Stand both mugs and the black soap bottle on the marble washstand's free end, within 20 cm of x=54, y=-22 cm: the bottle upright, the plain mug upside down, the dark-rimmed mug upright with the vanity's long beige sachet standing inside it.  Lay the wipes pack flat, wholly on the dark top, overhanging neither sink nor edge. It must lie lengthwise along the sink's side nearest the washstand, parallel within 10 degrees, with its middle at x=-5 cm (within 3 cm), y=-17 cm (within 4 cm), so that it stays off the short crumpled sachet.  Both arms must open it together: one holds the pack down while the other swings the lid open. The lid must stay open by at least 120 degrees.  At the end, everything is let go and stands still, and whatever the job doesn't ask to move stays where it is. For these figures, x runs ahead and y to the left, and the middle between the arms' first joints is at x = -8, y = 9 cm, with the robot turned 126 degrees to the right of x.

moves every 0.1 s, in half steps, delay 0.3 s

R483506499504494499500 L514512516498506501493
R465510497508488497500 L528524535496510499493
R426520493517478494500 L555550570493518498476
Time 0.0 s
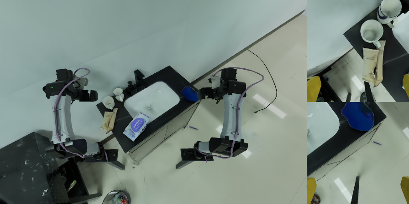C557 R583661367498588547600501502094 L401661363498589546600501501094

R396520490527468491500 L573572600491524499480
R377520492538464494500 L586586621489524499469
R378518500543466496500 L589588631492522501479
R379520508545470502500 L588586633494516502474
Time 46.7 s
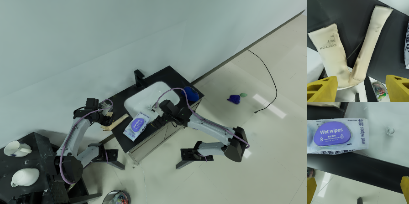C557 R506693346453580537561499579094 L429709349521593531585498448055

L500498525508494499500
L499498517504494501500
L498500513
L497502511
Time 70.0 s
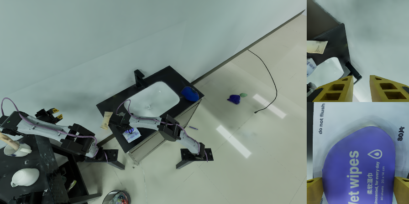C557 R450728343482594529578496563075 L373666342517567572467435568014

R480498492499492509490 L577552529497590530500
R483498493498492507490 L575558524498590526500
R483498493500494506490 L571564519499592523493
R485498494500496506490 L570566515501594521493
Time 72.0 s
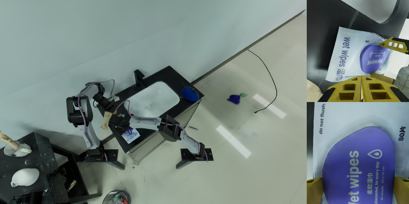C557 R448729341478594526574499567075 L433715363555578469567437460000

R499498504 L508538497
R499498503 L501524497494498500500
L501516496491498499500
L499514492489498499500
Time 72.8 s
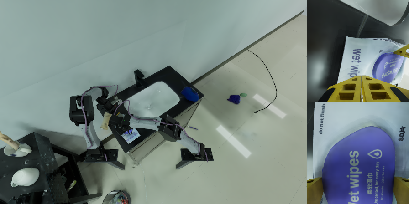C557 R448728342478594527574499567075 L435723362554579470566438457000

L500498494
L500496494
L501496496
hold
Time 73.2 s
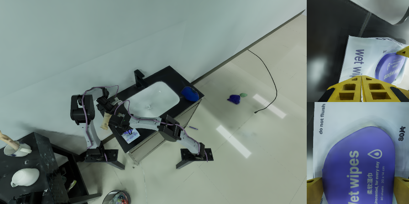C557 R448728342477594527575499567075 L435725362554578468566437459000

hold
hold
hold
hold
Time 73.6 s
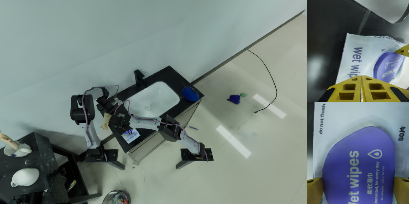C557 R448728342477594527575499567075 L435724361554577467566437460000

L499506503
L501512502
L501524502
L499534503
L499536503
L499534504
R500498500501500497490 L500524506506500500500
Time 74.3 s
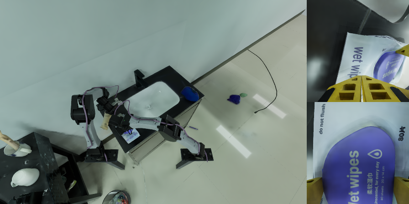C557 R448728342477594527575499567075 L435726361554577466566436461000

R500496500504500494490 L498520507506500500500
R500494500510500491490 L499518509506500500500
R499492503514500485490 L498518507506500500500
R498494501517500482490 L496518508506500500500
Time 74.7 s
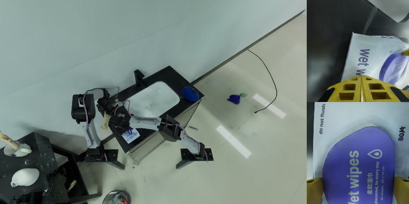C557 R448728342478594527574498567075 L435728360555576465566435462000

R498494501519500481490 L496518508507500502500
R498494501520500483490 L498516507
R496494501516502486490 L498516507
R496494501513502489490 L496514508505502503500
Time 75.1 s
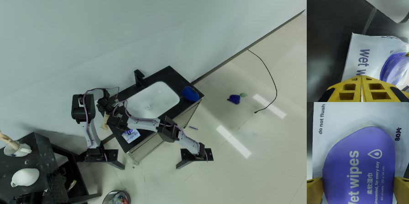C557 R448727342486593533574488567075 L435728360555576466566435462000

R496496501510502492490 L496514508505502503500
R496498501508502497490 L496514508505502503500
R494500502 L496514508505502503500
R494500502 L496514508505502503500
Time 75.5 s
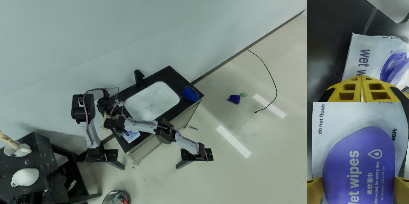C557 R448726342492592538572478566075 L435728360556576466566435462000

R494500502 L496514508505502503500
R494500502 L496514508505502503500
R494500502 L496514508505502503500
R494500502 L496514508505502503500
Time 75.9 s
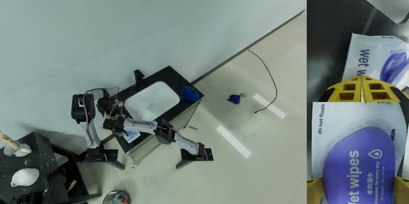C557 R449726342493592539572477566075 L435728360556576466566435462000

R494500502 L496514508505502503500
R494500502 L496514508505502503500
R496500501 L496514508505502503500
R497500503 L496514508505502503500
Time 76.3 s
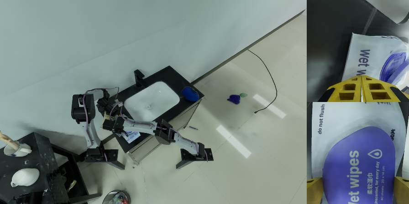C557 R448726342494591540572476565075 L435728360556576466566435462000

R497500503 L496514508505502503500
R497500503 L496514508505502503500
R496496501499500503514 L496514508505502503500
R496494501499500503505 L496514508505502503500
R498488501499500503507 L496514508505502503500
R522498491494498487500 L496514508505502503500
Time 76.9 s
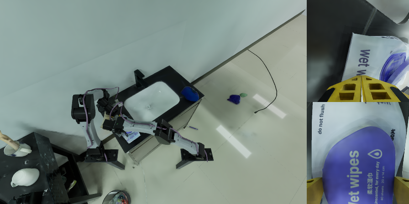C557 R446725342491590542573478564080 L435728360556576466566435462000

R535500484489496480509 L496514506
R542496482489496478508 L496512506
R553494482488496477508 L496512506
R564490483488498477500 L496512506
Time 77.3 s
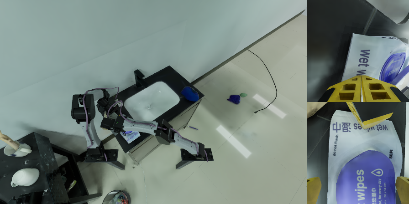C557 R441719344482587546576482563086 L435728360556576466566435462000

R565480493484500484500 L496512506
R564466504482502491500 L496512506
R566470516472504499500 L496512506
R563486525464504506500 L496512506
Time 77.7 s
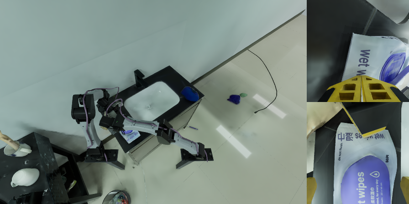C557 R441714345480586547576484563094 L435728360556576466566435462000

R562506522453500511492 L496512506
R555516513446496516492 L496512506
R544516500440490524488 L496512506
R535510493439486531493 L496512506
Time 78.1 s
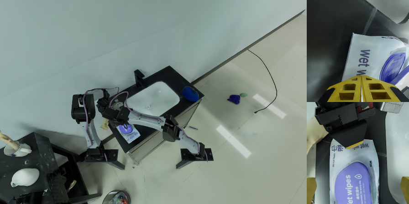C557 R446705355472587541582499558089 L435728360556576466566435462000

R535512478440482535489 L496512506
R532512470440478537493 L496512506
R528518457442474536489 L496512506
R523522448444470535493 L496512506
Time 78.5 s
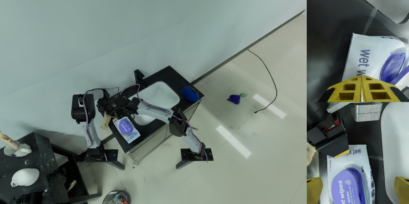C557 R451703362455586525580526554075 L435728360556576466566435462000

R520536434449468530489 L496512506
R519548422451466525493 L496512506
R519558416458468518494 L496512506
R521564417462470513500 L496512506
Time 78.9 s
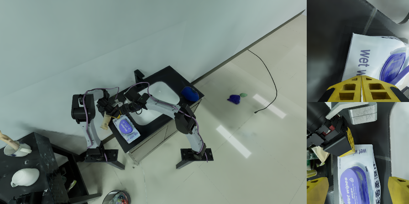C557 R453705362438578508570549552062 L435728360556576466566435462000

R527562428470476506500 L496512506
R531556439475482502500 L496512506
R529550446479484499500 L496512506
R527546449480486496500 L496512506
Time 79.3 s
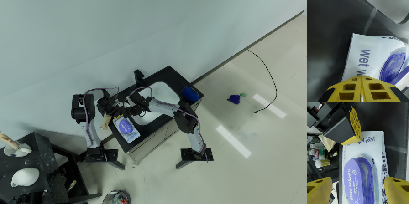C557 R453713357433574496562559552058 L435728360556576466566435462000

R517542442480486496495 L496512506
R510546436479486494495 L496512506
R515546438478488490500 L496512506
R521548436477486489500 L496512506
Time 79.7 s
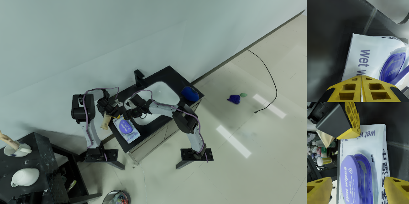C557 R453715356430572496559561553056 L435728360556576466566435462000

R527552441477488487500 L496512506
R533554447478488484500 L496512506
R535554446478488484500 L496512506
R535554446478488484500 L496512506
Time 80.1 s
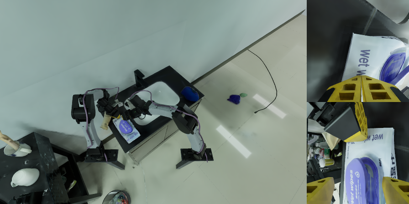C557 R450714355428570496557562553053 L435728360556576466566435462000

R532548449479488486500 L496512506
R522530459482490489500 L496512506
R514516472487492494500 L496512506
R508510485494494496500 L496512506
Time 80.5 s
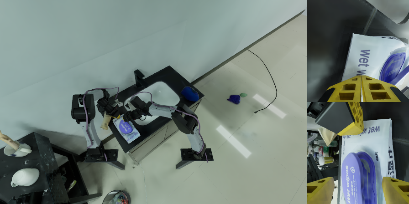C557 R453719352431572492559562551053 L435728360556576466566435462000

R506508492 L496512506
R503508497 L496512506
R503506501 L496512506
R501504502 L496512506
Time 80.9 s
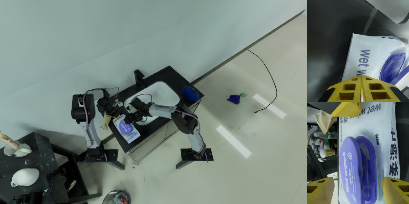C557 R455720348433573485559564550053 L435728360556576466566435462000

R501504502 L496512506
R499504503 L496512506
R499502503 L496512506
R499502503 L496512506
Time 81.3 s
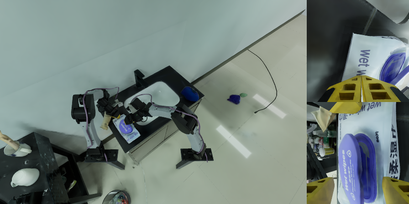C557 R455720348433573485559564550053 L435728360556576466566435462000

R499502503 L496512506
R499502503 L496512506
L496512506
L496512506
L496512506
L496512506
L496512506
R496500499 L496512506
R490502495 L496512506
R481502487 L496512506
R473502483 L496512506
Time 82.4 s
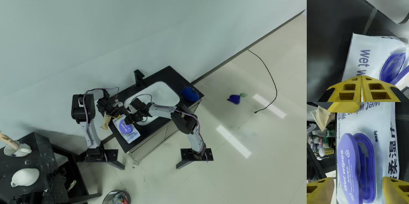C557 R455721348434573485559563550053 L435728360556576466566435462000

R469498483 L496512506
R466490486 L496512506
R466484492499506504500 L496512506
R465478497502506506500 L496512506
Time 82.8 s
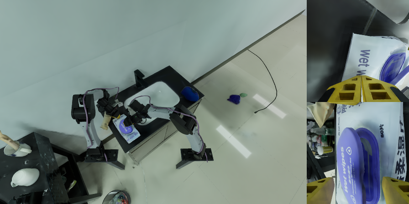C557 R453723344436575484559562551053 L435728360556576466566435462000

R468476500502506506500 L496512506
R473476502502504506500 L496512506
R478474503500504506500 L496512506
R480474504500504506500 L496512506
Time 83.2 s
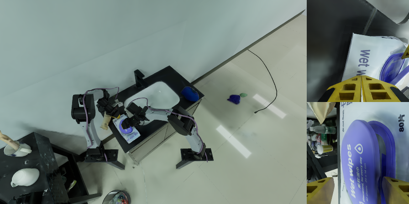C557 R449723341436575484560562551053 L435728360556576466566435462000

R479468501499504504500 L496512506
R473458496501504504500 L496512506
R467448488 L496512506
R464446480 L496512506
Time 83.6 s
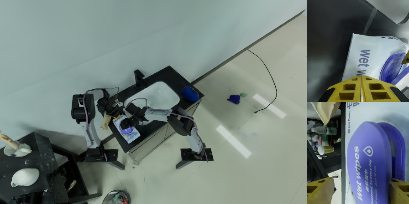C557 R448722340435575484560562551053 L435728360556576466566435462000

R462450475 L496512506
R459454471 L496512506
R456468468 L496512506
R453480465496506499500 L496512506
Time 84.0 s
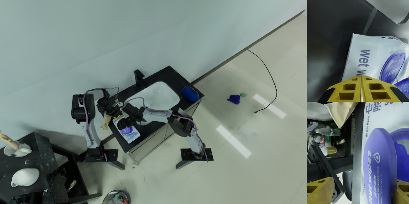C557 R442715336434574485558562552053 L435728360556576466566435462000

R455494466496506499500 L496512506
R456502468497506499500 L496512506
R462510475498506501500 L496512506
R464512480498506501500 L496512506
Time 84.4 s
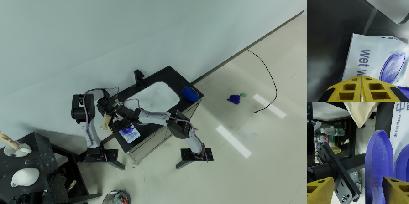C557 R435714330434574484558563552053 L435728360556576466566435462000

R468508485499506503500 L496512506
R466502492500506506500 L496512506
R471490501501506508500 L496512506
R477480506501506508500 L496512506
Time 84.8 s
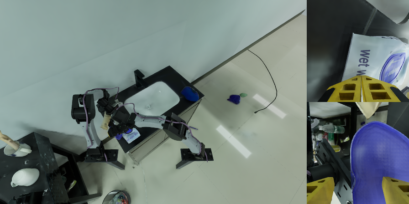C557 R432719325437576484560561552053 L435728360556576466566435462000

R480476511501506508500 L496512506
R482474510501504508500 L496512506
R487470513501504508500 L496512506
R493464517501504508500 L496512506
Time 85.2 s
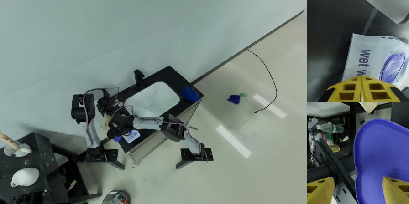C557 R430720324437576484560561551053 L435728360556576466566435462000

R506452523502504506500 L496512506
R518438530504504505500 L496512506
R538424532515502499505 L496502506
R555408539523502494505 L496492506
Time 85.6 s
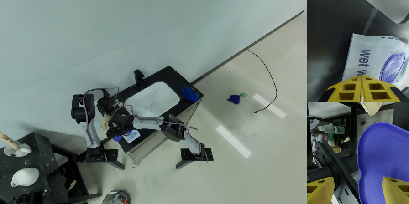C557 R430719324436575484560562551053 L435728360556576466566435462000

R573398537540500487515 L494472508
R589404534553498481512 L493452511505502503500
R601418532562498471517 L490434516505502503500
R609432531567498465511 L489418516
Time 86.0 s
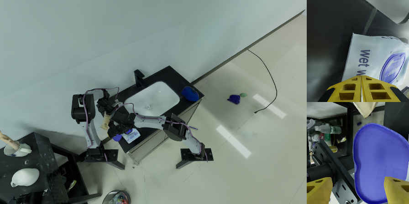C557 R435713327439579490563556555063 L435728360556576466566435462000

R611446522565498460517 L487414513502502499524
R613454524564498458512 L485416505499502498524
R599460526554500465510 L485428499497502499540
R587462526545502470500 L486438496496500499534
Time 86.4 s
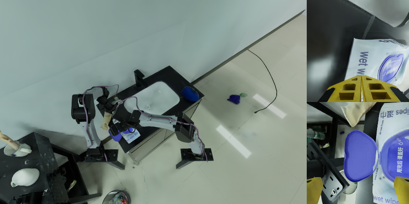C557 R448702331451585516567526569088 L434723365554578468566437459015

R562468522532502481500 L492450490496500499523
R544474517520502489500 L496458489496500499506
R533478510513502494500 L496464489
R527478506507502496500 L497464491
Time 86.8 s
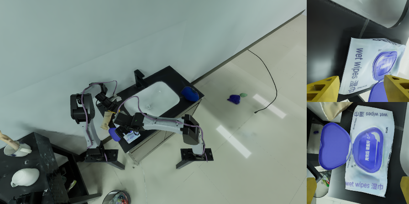C557 R456699333461587531568504573094 L432719367554578468566438459057

R523476505506502498500 L497466491
R520474504 L497466492
R516476503 L497468492
R511484501 L497474492
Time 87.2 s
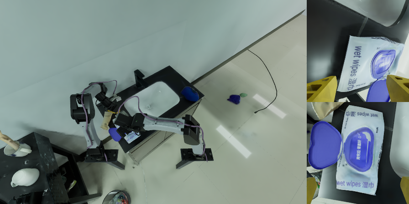C557 R458699334464587535569500573094 L432718366553578467566437460057

R506496500 L500480494
R504508499 L501488497
R502508499 L502494499
R500506500
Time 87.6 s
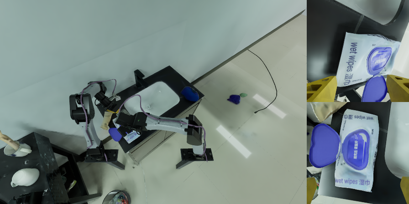C557 R460695334463586536569499572094 L432715365554577466566437460057

R497502499
R496502499
hold
R496502499
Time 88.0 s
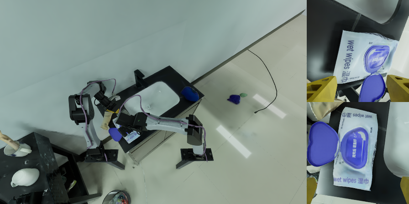C557 R460696334464586536569498572094 L432714365554577467566437460057

hold
hold
hold
hold
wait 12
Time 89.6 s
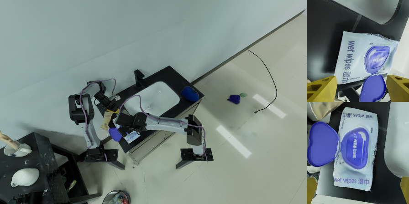C557 R460696334464586536569498572094 L432714365554577467566437460057

done
